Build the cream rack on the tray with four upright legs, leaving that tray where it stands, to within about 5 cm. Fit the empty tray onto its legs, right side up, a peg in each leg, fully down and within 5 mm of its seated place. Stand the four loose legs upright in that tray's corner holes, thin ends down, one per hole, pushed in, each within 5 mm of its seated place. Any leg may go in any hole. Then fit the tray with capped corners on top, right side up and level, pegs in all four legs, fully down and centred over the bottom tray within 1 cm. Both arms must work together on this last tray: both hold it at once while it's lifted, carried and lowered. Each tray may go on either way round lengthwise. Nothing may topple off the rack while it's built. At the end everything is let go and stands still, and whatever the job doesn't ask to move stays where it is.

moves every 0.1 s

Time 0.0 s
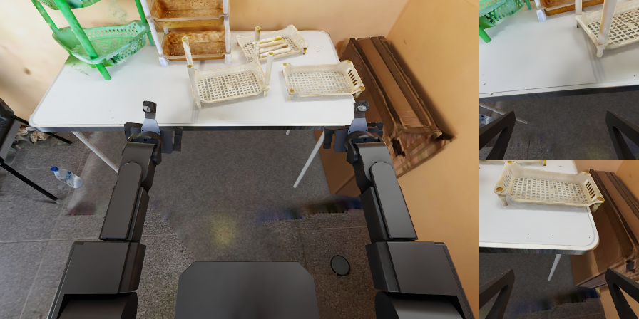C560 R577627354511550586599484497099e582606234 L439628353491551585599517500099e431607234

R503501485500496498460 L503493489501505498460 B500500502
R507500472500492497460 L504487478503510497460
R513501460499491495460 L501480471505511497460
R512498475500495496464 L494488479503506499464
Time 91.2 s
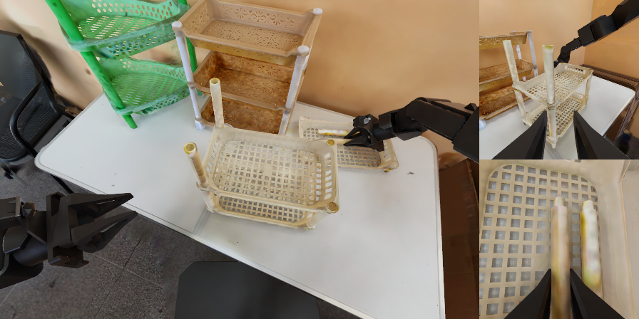C560 R589645354444580520508481598018e616553290 L462581281590504543543500410029e392569192

R499499502500500500483
R499499502
hold
R499478501503496499490
R498457501505493498490
R498453501509487498490
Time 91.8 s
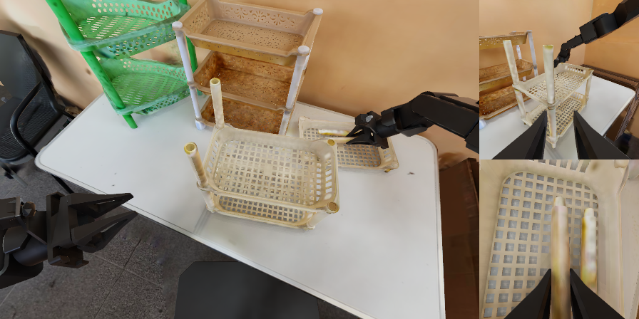C560 R590639353446582519501478598018e619550288 L462581281590504543543500410029e392569192

R497460506512484498490
R493473502511483497490
R490480497510482497490
R494478496510483496490
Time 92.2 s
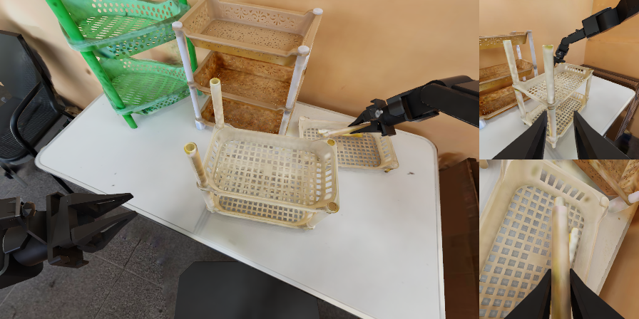C560 R587629354445581519478464591018e624543286 L462581281590504543543500410029e392569192

R499476496511484496490
R496474496511483496490
R494475493510484496490
R491473493510483497490
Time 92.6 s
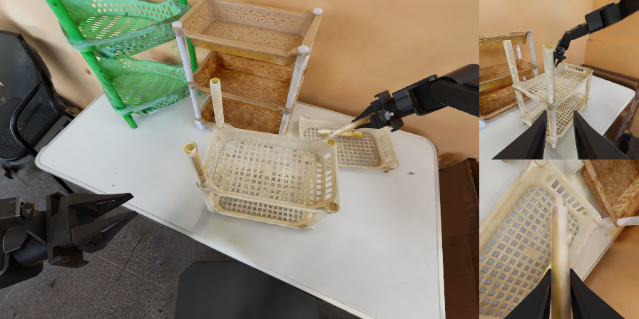C560 R586621353446582518456454577018e628537284 L462581281590504543543500410029e392569192

R492473492511483496490
R493473492511484496490
R491473490510483497490
R491473490510483496490
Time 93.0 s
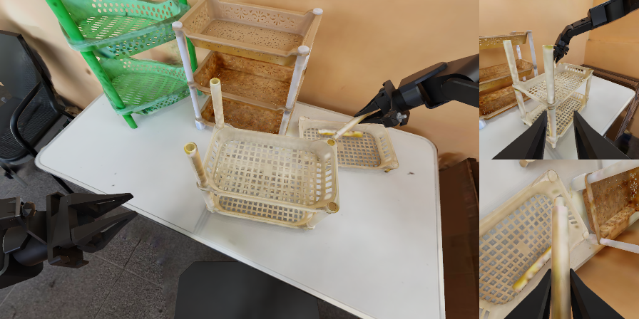C560 R583612351447583518437447557018e632532281 L462581281590504543543500410029e392569192

R490473490510484496490
R489472489510483497490
R490473488511483496490
R490474487511484496490
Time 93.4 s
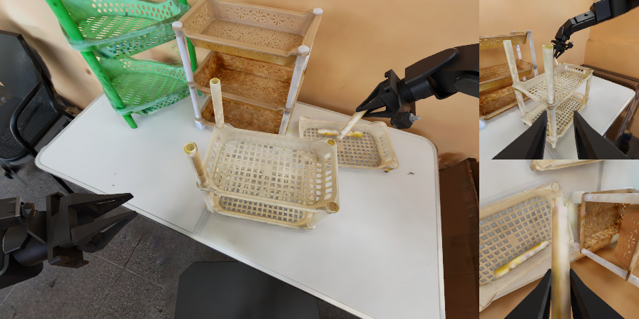C560 R580603348448584518423445533018e635526278 L462581281590504543543500410029e392569192

R489473486510483497490
R488474486510483496490
R488474487510484496490
R487475486510484496490
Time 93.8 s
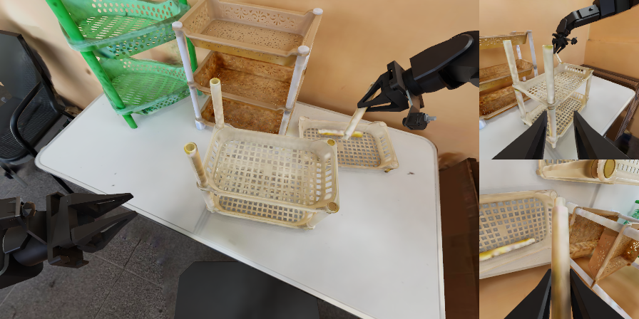C560 R575594344449584518415448506018e637522275 L462581281590504543543500410029e392569192

R488476486510484496490
R487477485510483497490
R487478486510483496490e506495490
R487479486510484496490
